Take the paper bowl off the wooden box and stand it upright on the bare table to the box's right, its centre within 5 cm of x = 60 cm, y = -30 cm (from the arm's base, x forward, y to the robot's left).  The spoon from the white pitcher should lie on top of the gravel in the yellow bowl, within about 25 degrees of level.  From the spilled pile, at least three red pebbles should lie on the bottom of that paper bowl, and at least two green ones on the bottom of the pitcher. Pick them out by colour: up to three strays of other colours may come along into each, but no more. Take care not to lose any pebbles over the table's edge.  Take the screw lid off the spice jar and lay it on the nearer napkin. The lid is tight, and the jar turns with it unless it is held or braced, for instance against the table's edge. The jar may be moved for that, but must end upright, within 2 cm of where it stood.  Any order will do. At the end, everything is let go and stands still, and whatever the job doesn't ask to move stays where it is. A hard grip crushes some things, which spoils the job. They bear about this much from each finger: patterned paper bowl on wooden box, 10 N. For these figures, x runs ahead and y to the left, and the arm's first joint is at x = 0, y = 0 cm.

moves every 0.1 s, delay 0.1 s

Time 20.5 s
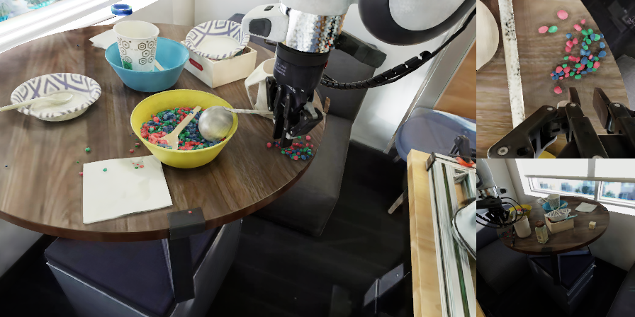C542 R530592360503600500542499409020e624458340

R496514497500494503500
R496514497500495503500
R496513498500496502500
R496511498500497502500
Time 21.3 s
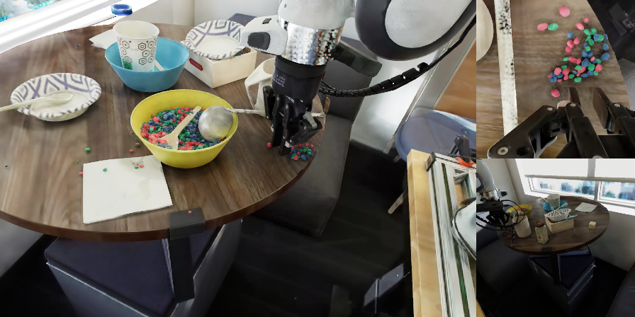C542 R529595359502600500545499411020e621458341

R497505499
R499504500
R500502501
hold
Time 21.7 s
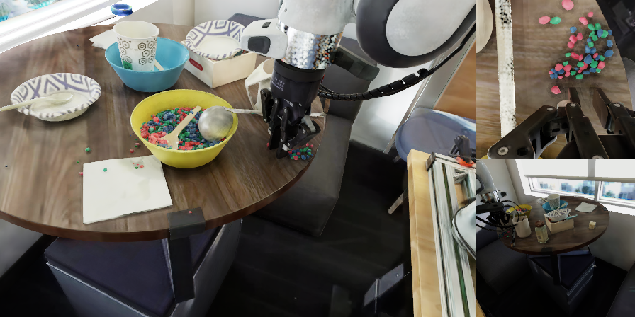C542 R528596359500600501547500412020e620459341

hold
hold
hold
hold
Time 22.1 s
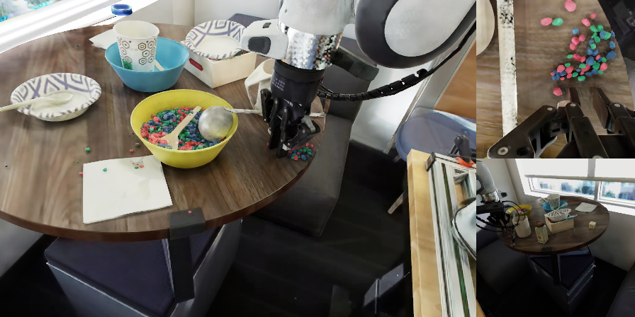C542 R528597359500600501547500412020e620459341

R500502498
R501504498
R501505498
R500506498
R500506499
R499506499
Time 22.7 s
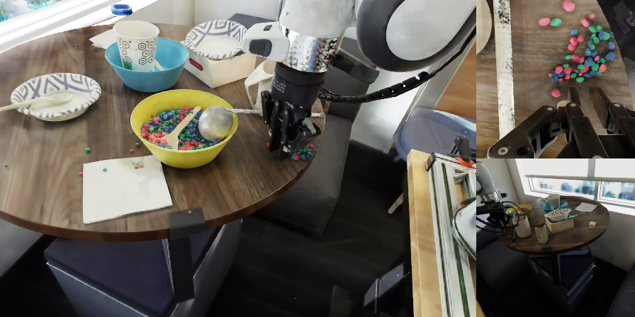C542 R529597359500600501547501412020e620459341

R499506499
R499506499
R499506499
R500506499
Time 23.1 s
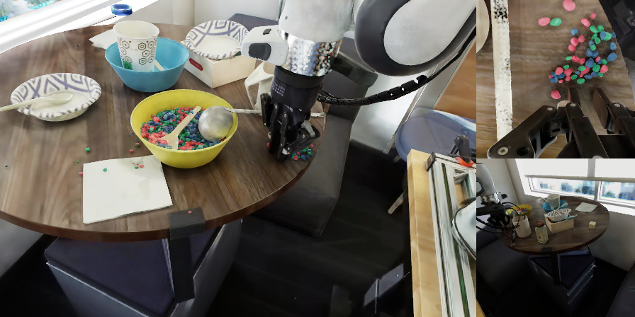C542 R529599358500600500547500412020e619459341

R500506499
R500507499
R500500500
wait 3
R500498500
R499496500
R499496500
R499497500
R501498501
R503498502
R504498503
R506498503
R506498502
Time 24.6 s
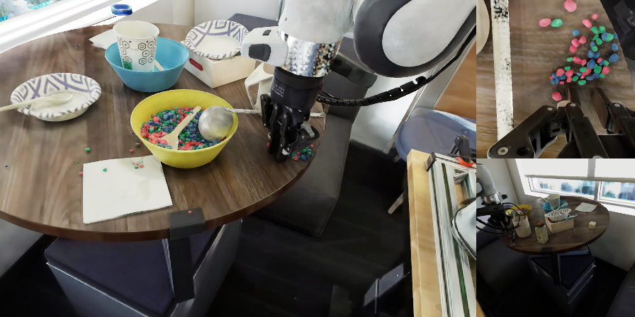C542 R529599359500600500547501412020e619459341

R507498502
R507498502
R507498501
R507498501
R506498501
R506498501
R504498501
